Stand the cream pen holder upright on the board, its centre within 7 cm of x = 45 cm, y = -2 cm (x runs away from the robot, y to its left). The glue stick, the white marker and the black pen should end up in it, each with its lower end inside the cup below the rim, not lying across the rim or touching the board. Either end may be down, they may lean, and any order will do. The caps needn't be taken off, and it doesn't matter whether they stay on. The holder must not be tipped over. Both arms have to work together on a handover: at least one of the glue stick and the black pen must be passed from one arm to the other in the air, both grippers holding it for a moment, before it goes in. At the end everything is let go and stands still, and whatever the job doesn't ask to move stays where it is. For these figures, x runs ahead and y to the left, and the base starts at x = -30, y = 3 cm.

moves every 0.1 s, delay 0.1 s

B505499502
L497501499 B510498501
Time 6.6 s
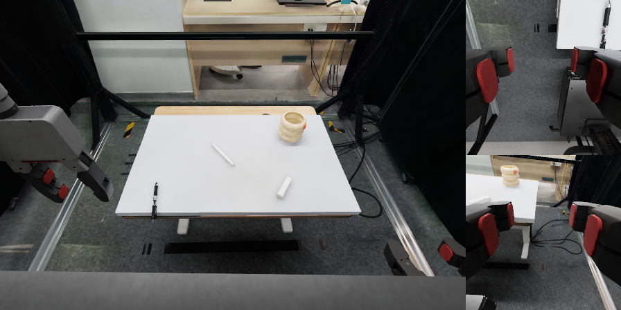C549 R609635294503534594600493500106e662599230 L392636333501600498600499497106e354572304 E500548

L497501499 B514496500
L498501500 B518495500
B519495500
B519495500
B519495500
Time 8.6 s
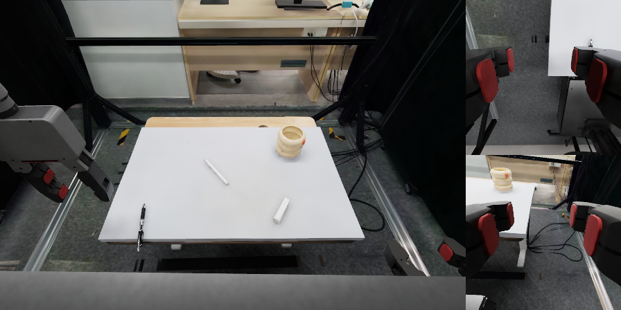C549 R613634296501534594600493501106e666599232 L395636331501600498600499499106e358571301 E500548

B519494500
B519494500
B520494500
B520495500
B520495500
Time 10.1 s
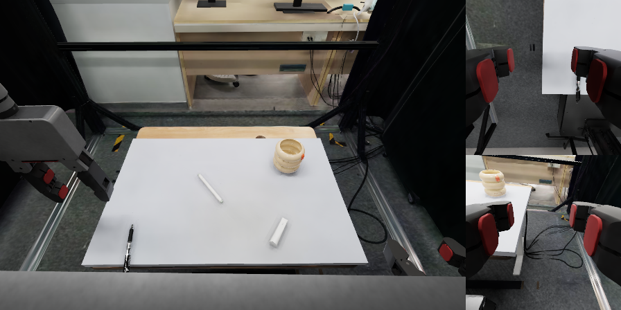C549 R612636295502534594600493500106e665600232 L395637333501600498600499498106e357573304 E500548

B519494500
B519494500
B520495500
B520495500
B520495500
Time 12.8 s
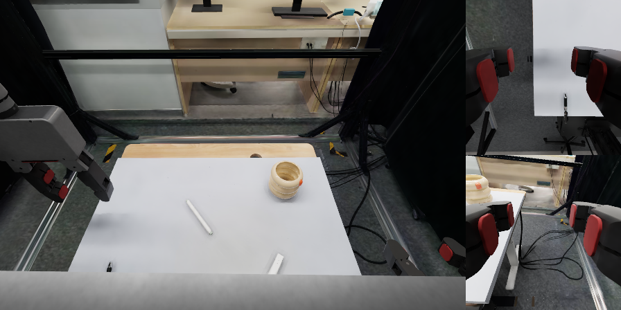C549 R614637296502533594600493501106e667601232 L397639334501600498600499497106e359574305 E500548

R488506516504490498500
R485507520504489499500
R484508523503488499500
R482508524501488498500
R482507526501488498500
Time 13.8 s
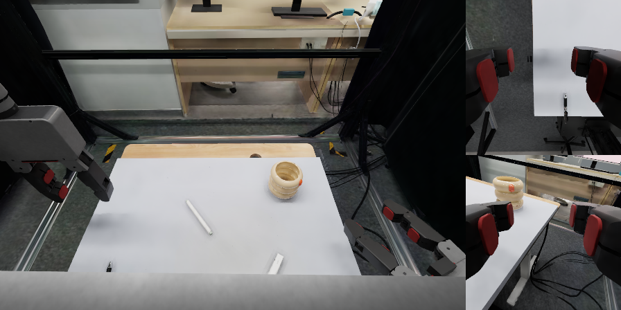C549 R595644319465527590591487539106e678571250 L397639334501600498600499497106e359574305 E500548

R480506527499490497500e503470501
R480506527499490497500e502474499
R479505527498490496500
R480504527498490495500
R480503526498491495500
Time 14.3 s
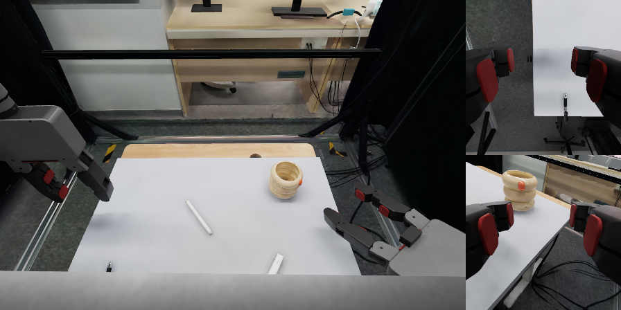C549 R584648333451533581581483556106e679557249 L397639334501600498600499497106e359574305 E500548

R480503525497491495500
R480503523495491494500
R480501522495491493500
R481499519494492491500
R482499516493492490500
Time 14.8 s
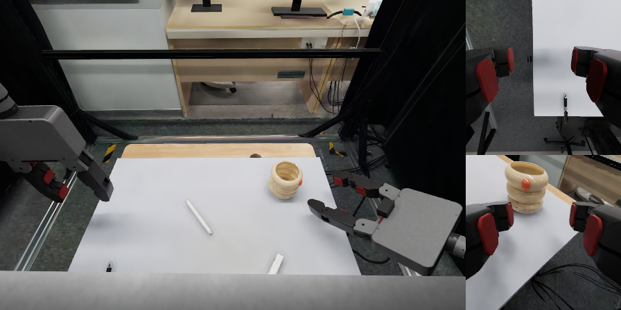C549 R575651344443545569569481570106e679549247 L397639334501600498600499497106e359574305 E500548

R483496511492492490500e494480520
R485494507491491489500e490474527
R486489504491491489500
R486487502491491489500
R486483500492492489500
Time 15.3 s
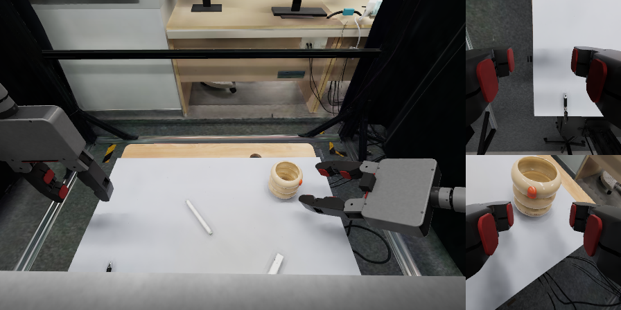C549 R567648348445566551553481582106e675540257 L397639334501600498600499497106e359574305 E500548

R486480499492493490500
R486480498492493490500
R485481498492493490500
R483483497492494490500
R482485496492494491500
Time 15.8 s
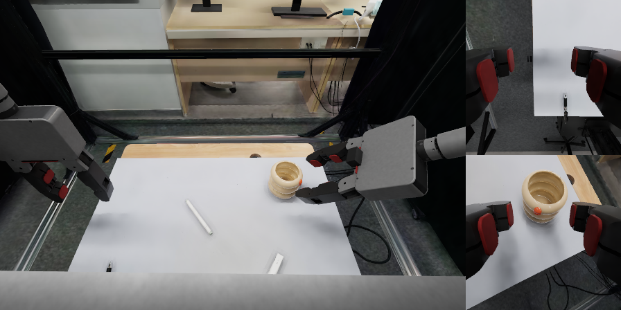C549 R560639349453582534539485591106e663526272 L397639334501600498600499497106e359574305 E500548

R482489494492494492500
R483493493491495492500
R484497495491496493500
R486501495492496494500
R490503495493497495500
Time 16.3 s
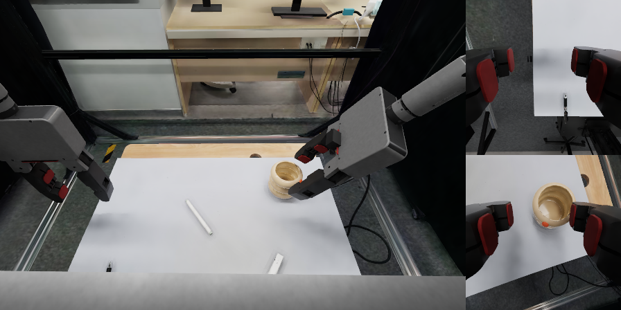C549 R552634348463591517530494595106e646518287 L397639334501600498600499497106e359574305 E500548

R493504496493498495500
R496503498496499497500
R498501498
hold
hold
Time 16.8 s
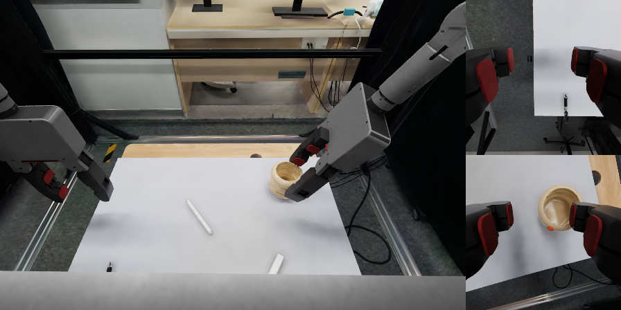C549 R549636347468594510528500596106e636519294 L397639334501600498600499497106e359574305 E500548

hold
R498505500500500501474
R495509501500500501474
R492514501500499500496
R491518501500499500479
R491521502500500500496
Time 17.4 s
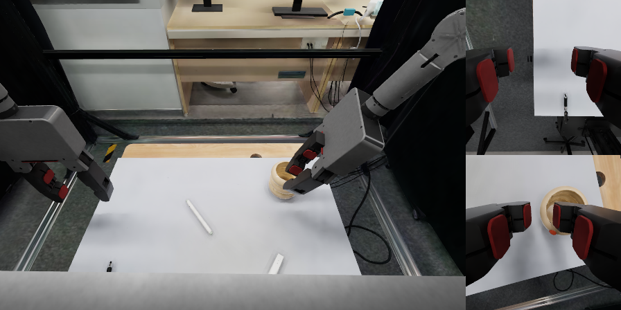C549 R546639346466594509527500596058e636520295 L397639334501600498600499497106e359574305 E500548

R492521502500500500486
R493518501500500500488
R494515501
R497510501500500500489
R498506501500500500487
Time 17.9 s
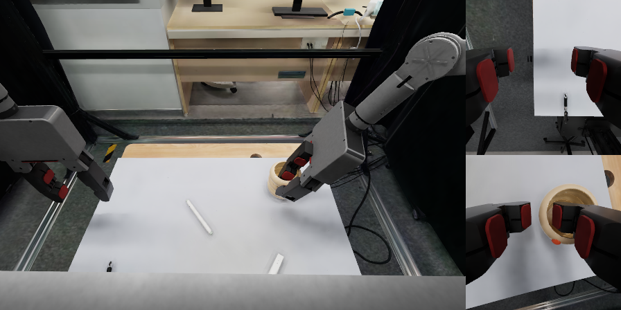C549 R543648347466594509527501596028e633524299 L397639334501600498600499497106e359574305 E500548

R498504501500500500484
R498504500500500500495
R498504500
R499505500
R499503500
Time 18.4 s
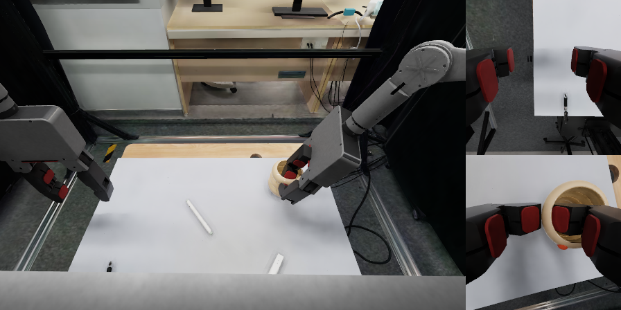C549 R543652347467594509528501596002e632526300 L397639334501600498600499497106e359574305 E500548

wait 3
R500497500
R500493500
R492488498500496500498
R482485495501492500498
R474484491501488499498
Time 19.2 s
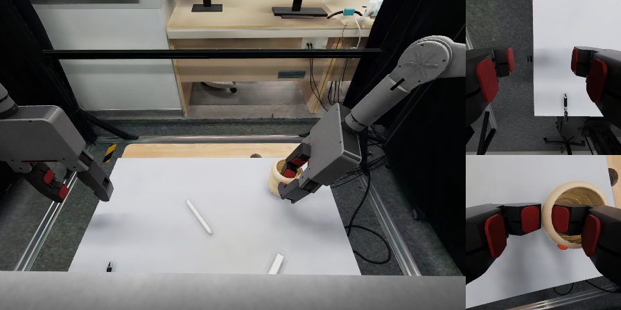C549 R541649347467594508524500597002e630525300 L397639334501600498600499497106e359574305 E500548

R471484490501487499498
R468488488501486500498
R466493488500485500498
R466500487500485500498
R466506486499486500498
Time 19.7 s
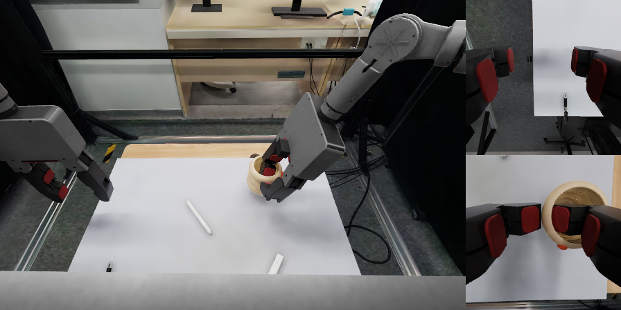C549 R525643342467594501499498600002e618526305 L397639334501600498600499497106e359574305 E500548

R468510486499487500498
R470512486499488500498
R474513488499490500498
R478514490499491500498
R488513495500495500498
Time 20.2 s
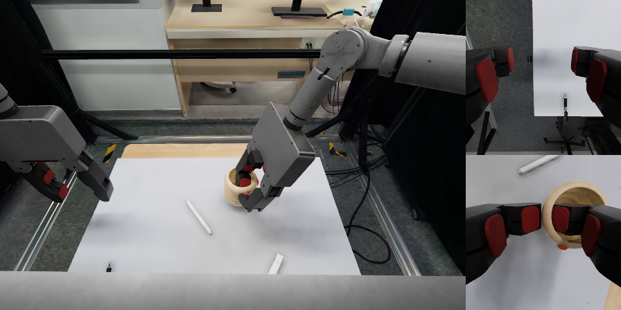C549 R510649336467594493478500598002e604533309 L397639334501600498600499497106e359574305 E500548

R496510498
R500508500
R500506501
R500503501
hold
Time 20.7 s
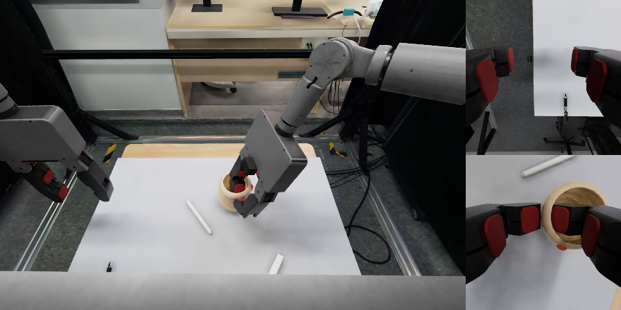C549 R507652334467594491475500597002e601536310 L397639334501600498600499497106e359574305 E500548

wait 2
R500499500500500500514
R500498500500500500514
R500496500500500500532
R499494499500500500515
R501488500500500500518
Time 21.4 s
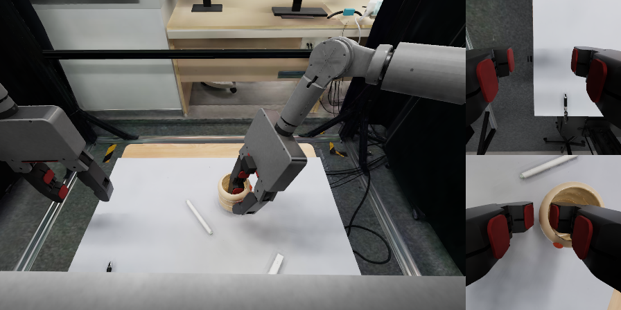C549 R506651335466594491475500597033e601536310 L397639334501600498600499497106e359574305 E500548

R504483501500500500539
R507477502500500500512
R508473502500500500524
R509473502500500500517
R509475502500500500528
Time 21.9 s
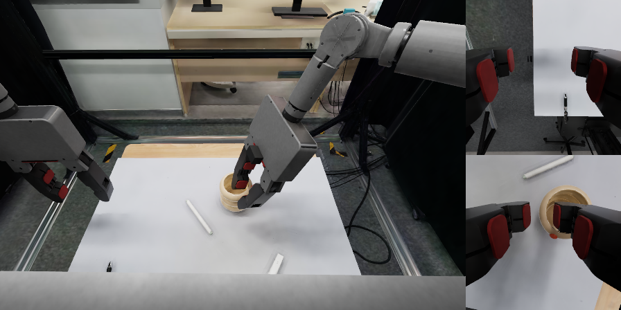C549 R510642336467594492475500597062e603530308 L397639334501600498600499497106e359574305 E500548

R510481491501496499513
R510486479502493497515
R511493469503490495514
R511498465504488494516
R512505461504487493514
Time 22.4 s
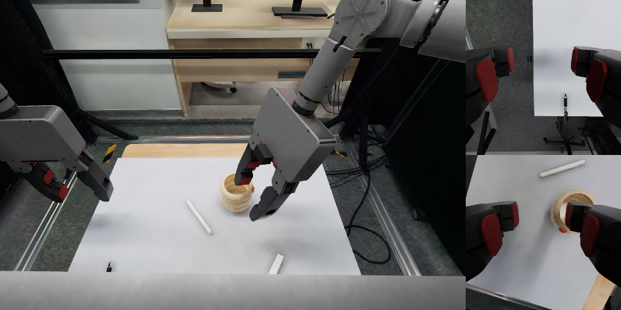C549 R515634329471595492466498594095e605523305 L397639334501600498600499497106e359574305 E500548

R511509459504486493515
R511514458504486494500
R511517458504486494500
R510520459503486493500
R510522460503486494500
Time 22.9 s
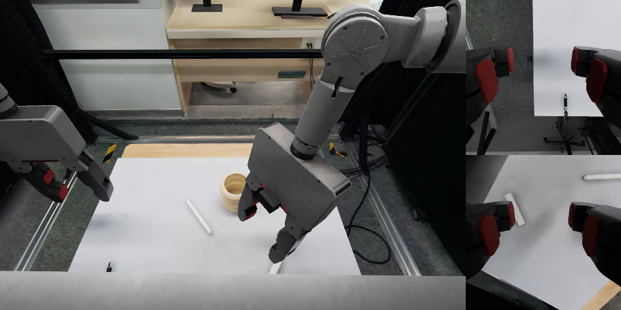C549 R521641304487599492442499581106e601516301 L397639334501600498600499497106e359574305 E500548

R510524462503486495500
R509524465503486495500
R507522471504487496500
R506521476504488496500
R505518484504490497500e483509502
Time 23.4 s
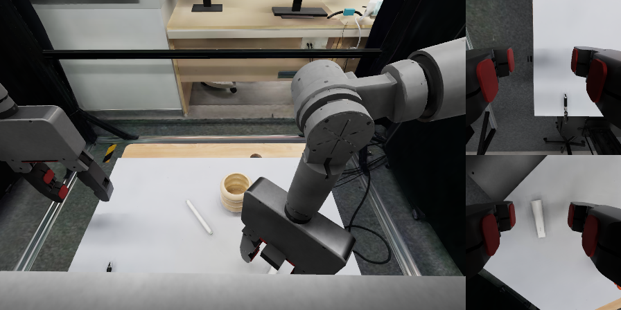C549 R526652287497600496424501565106e591514299 L397639334501600498600499497106e359574305 E500548

R503516489503491498500e487511504
R501509495502495499500
R501502498
hold
hold
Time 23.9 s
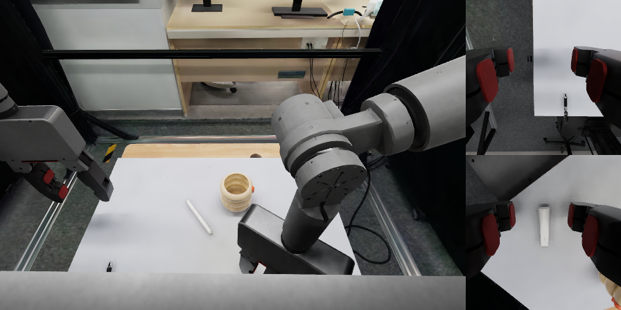C549 R526657282500600500417500556106e585517299 L397639334501600498600499497106e359574305 E500548

hold
R499504502
R499508504
R498511504
R499513503e499516509
R499511503e500517510
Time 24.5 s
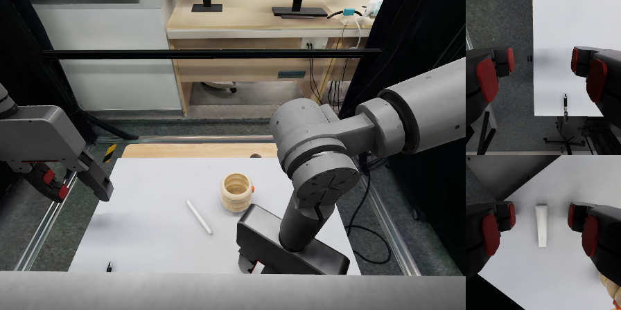C549 R526660284500600500418500557106e584519300 L397639334501600498600499497106e359574305 E500548

R500508502499499500500
R499504501
hold
hold
hold
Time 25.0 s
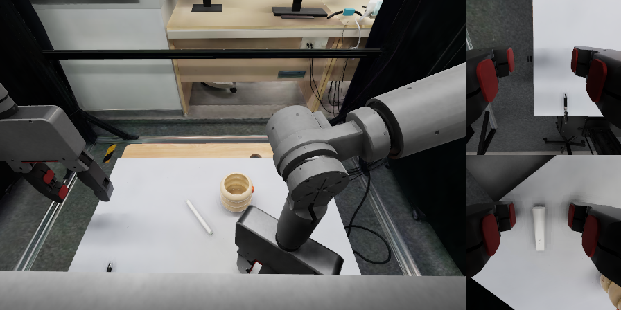C549 R525663284499600499417500556106e585523303 L397639334501600498600499497106e359574305 E500548

hold
R500501500
hold
R500501500
R500502500
Re501510505
R500502500e502512506
hold
R500502499
R501502500
R500502500e501509504
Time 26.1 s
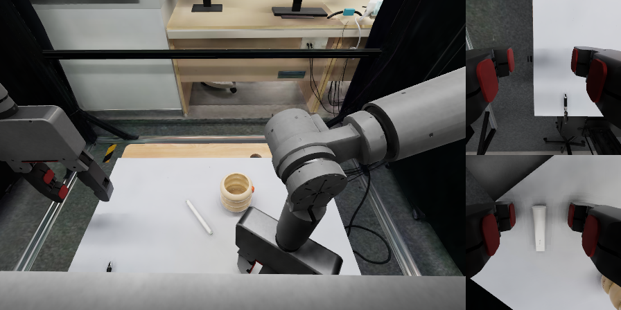C549 R525665284500600499417500556106e585527304 L397639334501600498600499497106e359574305 E500548

Re501511505
R500500500
hold
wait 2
R500500500500500500465
R500500500500500500466
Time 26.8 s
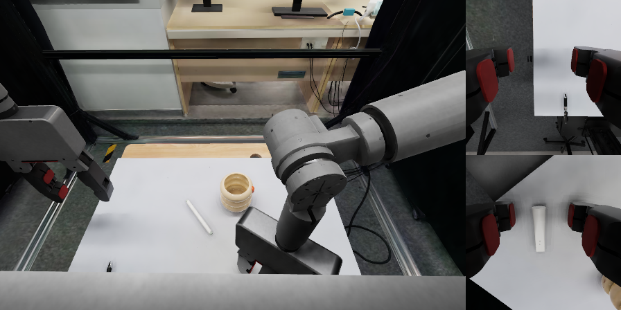C549 R525665284500600499417500556080e586529305 L397639334501600498600499497106e359574305 E500548

R500501500500500500486
R500502500500500500471
R500502500500500500484e501510504
R500503500e502512505
R500503500
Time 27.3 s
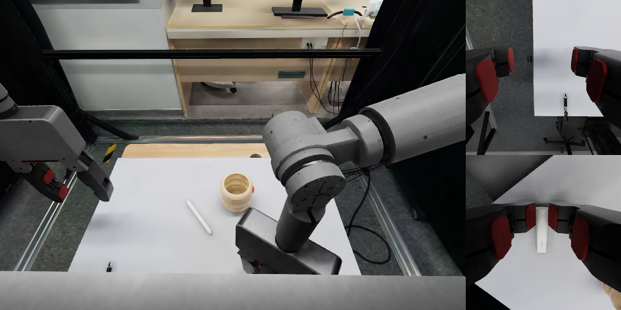C549 R525666285500600499417500556024e586531306 L397639334501600498600499497106e359574305 E500548

R500502500500500500495
R500503500500500500492
R500505500500500500489
R499505500e501512504
R500505500e502513505
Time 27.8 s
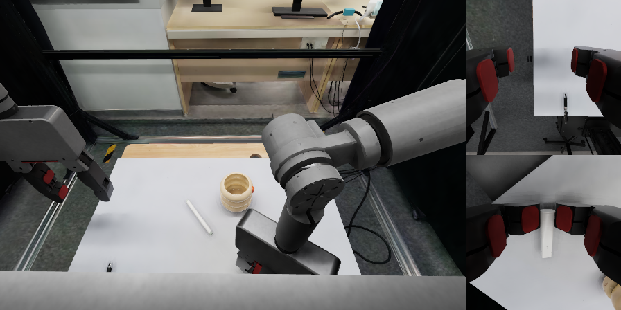C549 R525667284500600499417500556003e586533307 L397639334501600498600499497106e359574305 E500548

R501503500
hold
hold
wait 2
R500496500
R500492500
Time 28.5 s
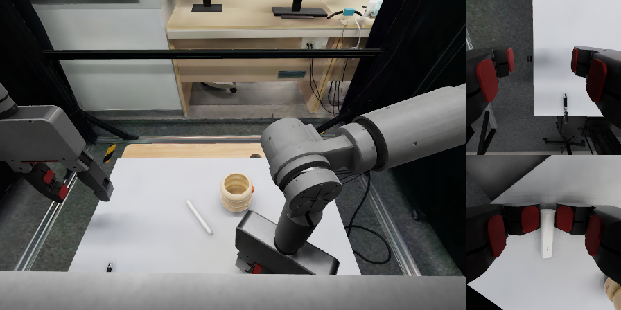C549 R525668284500600499417500556003e587536308 L397639334501600498600499497106e359574305 E500548

R495484507497503503498
R490477515495507507498
R487472523493510510498
R486469528491511512498
R485466530490512514498
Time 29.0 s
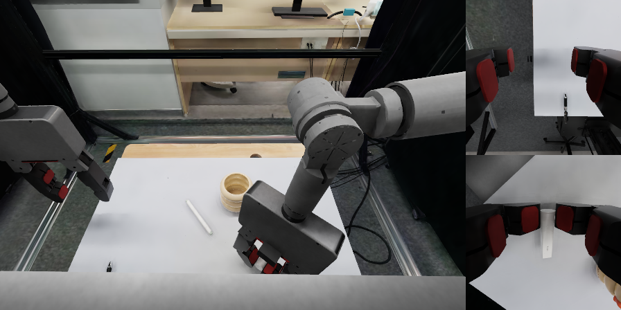C549 R521657292488599492424496564003e600536309 L397639334501600498600499497106e359574305 E500548

R484465531490512515498
R483464533489513516498
R483464534488513517498
R484465535488513518498
R484466535489513519498
